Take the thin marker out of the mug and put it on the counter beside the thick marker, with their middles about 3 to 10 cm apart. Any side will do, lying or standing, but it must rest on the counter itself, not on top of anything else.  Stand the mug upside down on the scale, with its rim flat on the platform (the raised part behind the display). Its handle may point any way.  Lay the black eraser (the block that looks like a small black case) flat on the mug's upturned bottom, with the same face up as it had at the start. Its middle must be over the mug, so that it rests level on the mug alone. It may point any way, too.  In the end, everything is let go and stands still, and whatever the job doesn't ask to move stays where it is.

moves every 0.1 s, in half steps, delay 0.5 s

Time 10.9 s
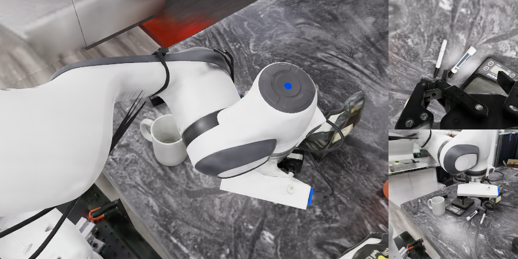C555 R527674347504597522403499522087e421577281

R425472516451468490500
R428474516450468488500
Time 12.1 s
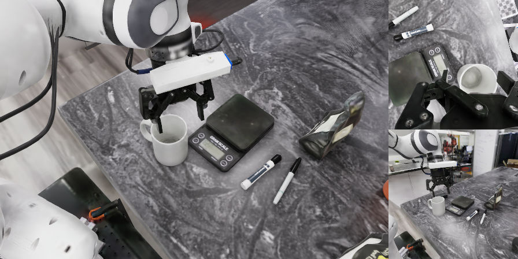C555 R488669366512593467409497459087e420575289

R449488539466468460500
R450492541469466458500
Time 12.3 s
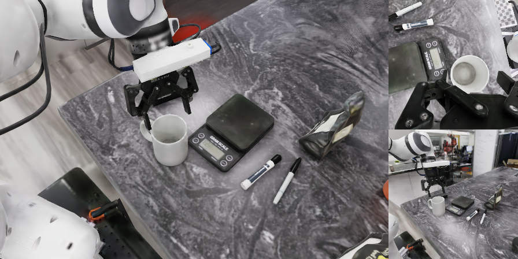C555 R481670369520590460413497450087e420574291

R451498542471466457500
R452504544474466455500
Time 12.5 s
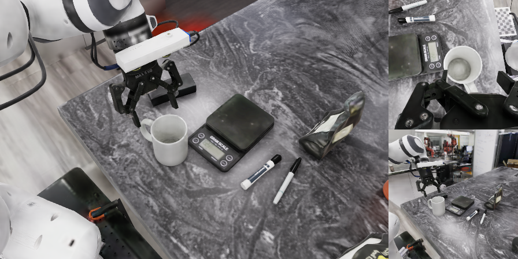C555 R475670372529585455419497441087e421574294

R483518529477470455500
R509528515483474457500
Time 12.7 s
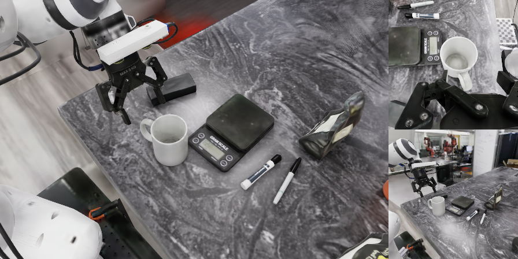C555 R469671375539579452426496433087e421573298

R531524504490482464500
R545518493495492473500
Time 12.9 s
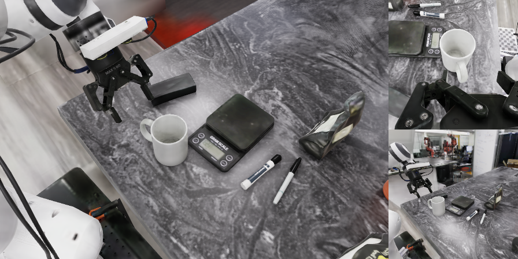C555 R464673378549572452433496426087e421573303

R548508489501496478500
R547502492506500482500
